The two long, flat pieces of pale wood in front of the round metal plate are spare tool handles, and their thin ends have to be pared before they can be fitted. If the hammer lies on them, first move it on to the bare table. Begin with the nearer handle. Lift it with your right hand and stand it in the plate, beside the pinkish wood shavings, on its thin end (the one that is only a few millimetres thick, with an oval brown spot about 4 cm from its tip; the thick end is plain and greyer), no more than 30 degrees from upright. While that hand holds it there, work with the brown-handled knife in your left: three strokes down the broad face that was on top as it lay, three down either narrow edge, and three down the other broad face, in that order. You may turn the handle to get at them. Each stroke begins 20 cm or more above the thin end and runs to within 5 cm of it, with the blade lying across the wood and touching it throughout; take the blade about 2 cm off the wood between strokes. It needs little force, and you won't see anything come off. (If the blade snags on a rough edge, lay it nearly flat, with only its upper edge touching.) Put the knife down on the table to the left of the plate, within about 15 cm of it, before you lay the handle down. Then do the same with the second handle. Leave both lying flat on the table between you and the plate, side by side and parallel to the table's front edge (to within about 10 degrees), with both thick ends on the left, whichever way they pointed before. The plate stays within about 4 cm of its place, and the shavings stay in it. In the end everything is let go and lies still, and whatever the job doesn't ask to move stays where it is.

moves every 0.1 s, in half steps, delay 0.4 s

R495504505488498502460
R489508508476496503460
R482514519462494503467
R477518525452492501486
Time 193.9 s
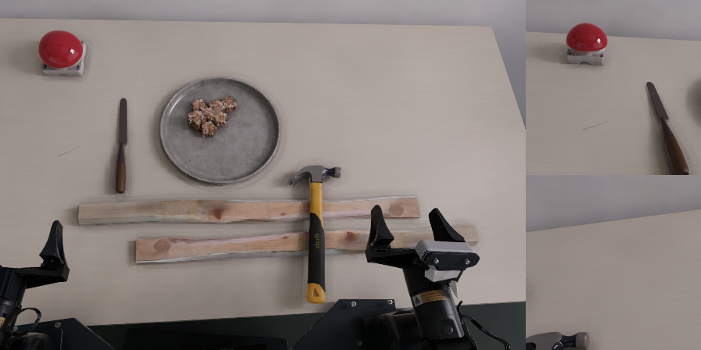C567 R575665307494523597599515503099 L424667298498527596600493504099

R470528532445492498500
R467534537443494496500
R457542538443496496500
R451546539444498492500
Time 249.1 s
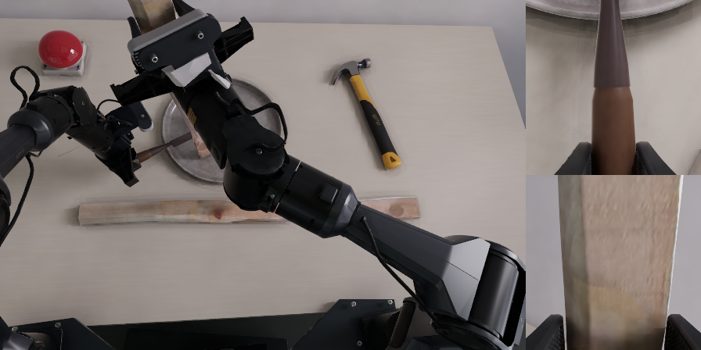C567 R478601344449508585585488552049 L455695340531595508549491413021

R499536508491504495490 L525444450510500484490
R499536508493504495490 L527482446503500494490
R499536508491504495490 L517510463498500500490
R499536508491504495490 L512522482495500505490
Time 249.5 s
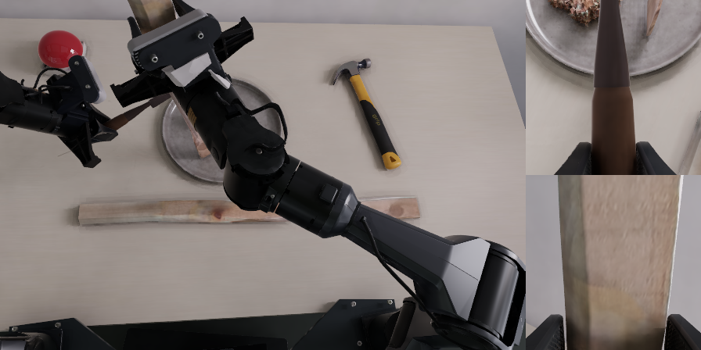C567 R478601344449508585585488552049 L452666340550582529548502412021

R499536508493504495490 L511548490489502512490
R499536508491504495490 L511574490484504516490
R499536508491504495490 L511604488477506523490
R499536508493504495490 L511618488473506526490
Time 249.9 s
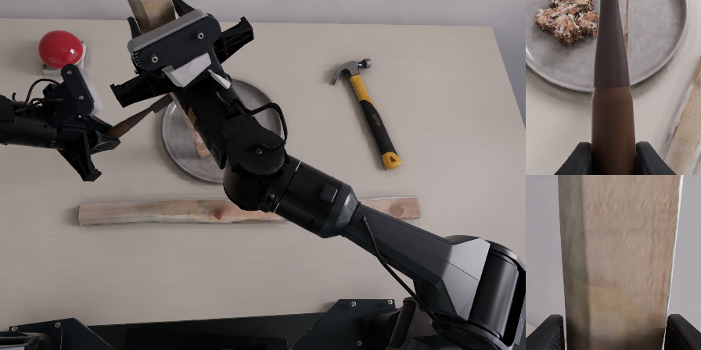C567 R478601344449508585585488552049 L455664334551580530549501413021

R499536508491504495490 L511622490472506528490
R499536508491504495490 L511624492472504528490
R499536508493504495490 L513620494474504528490
R499538508491504495490 L514612498476504528490
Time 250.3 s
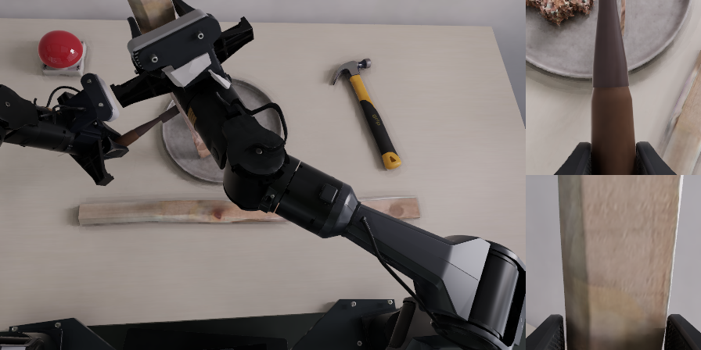C567 R478601344449508585585488552049 L457676334544587522548498412021

R499536508491504495490 L514590500481504523490
R499536508493504495490 L510572501484504518490
R499536510493504495490 L506546499491504511490
R499538508491504495490 L504530499495504509490
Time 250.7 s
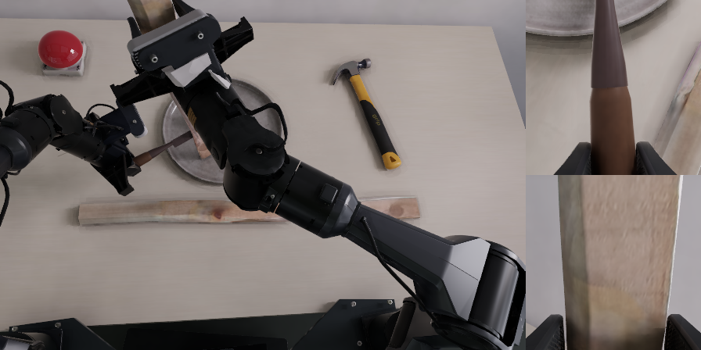C567 R478601344449508585585488552049 L459696333531595507548491413021

R499536508491504495490 L485498526502502502490
R499536508493504495490 L465476551506502497490
R499536510493504495490 L456416547520504485490
R499536508491504495490 L452366533531504474490
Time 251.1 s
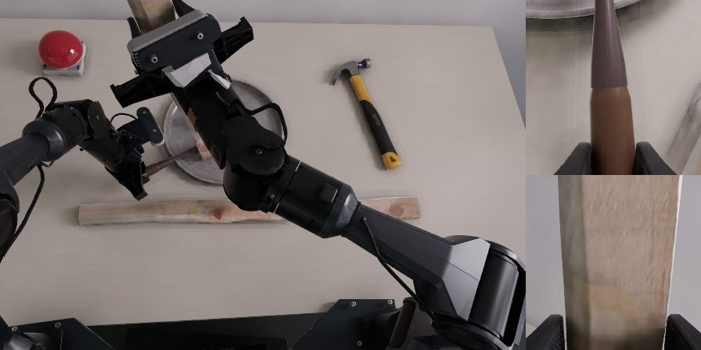C567 R478601344449508585585488552049 L460705333524597500548488413021

R499536508491504495490 L465320513541502462490
R499536510493504495490 L476296499546500455490
R499536508491504495490 L495338477535498463490
R499536508491504495490 L511382460526498472490
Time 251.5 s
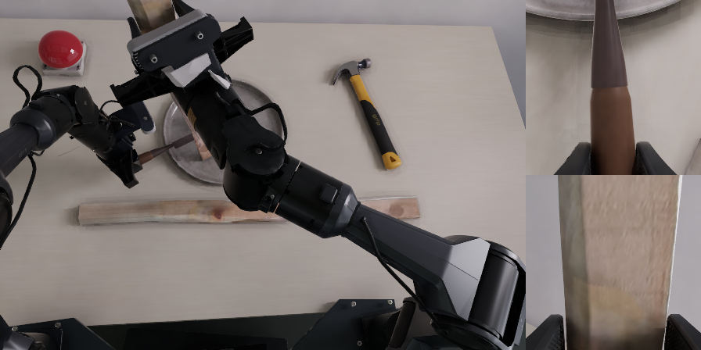C567 R478601344449508585585488552049 L454691340533594510546493412021

R499536508493504495490 L523444448510498486490
R499536508491504495490 L527482446503500494490
R499536510491504495490 L519510465496500501490
R499536508493504495490 L514522482494498503490
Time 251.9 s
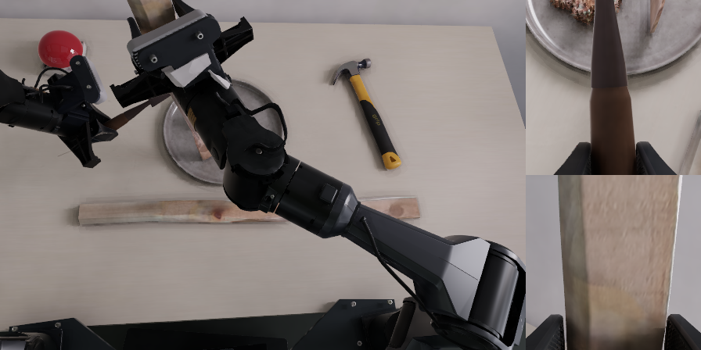C567 R478601344449508585585488552049 L453665338550581529547503412021

R499536508491504495490 L509548491489500510490
R499536508491504495490 L509574493484502516490
R499536510493504495490 L509602493477504523490
R499536510491504495490 L509618491474504528490
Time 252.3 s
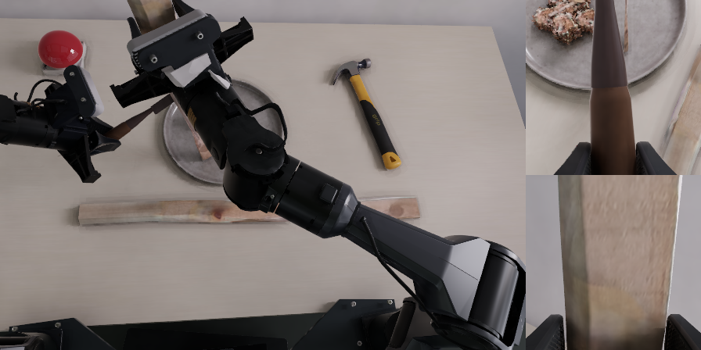C567 R478601344449508585585488552049 L456664333551581529547501412021

R499536508491504495490 L509622493474504528490
R499536508493504495490 L509622495472502528490
R499536508491504495490 L512618496474502528490
R499536510491504495490 L512612500476502528490
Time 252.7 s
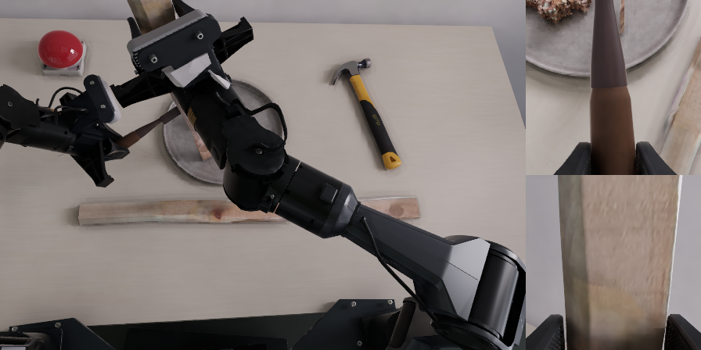C567 R478601344449508585585488552049 L457679333542589519546497411021

R499536510493504495490 L513588504483504523490
R499536510491504495490 L511570505486504518490
R499536510491504495490 L506546503491502511490
R499536510493504495490 L502530502495502507490
